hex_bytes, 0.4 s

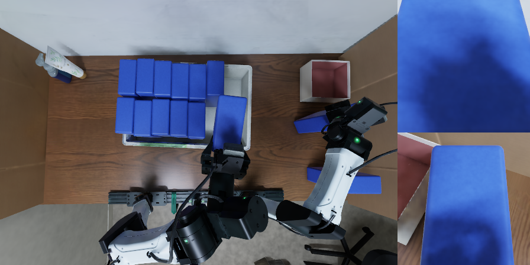R 552 600 87, 70 66 28, 36 1 -93, 92. L 74 431 0, 15 43 89, 99 -7 -13, 68. Camera 867, 0 100 6, 100 0 0

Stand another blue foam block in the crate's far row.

8047F77FF8087F67FA0015DF8B09C88C47218A966F
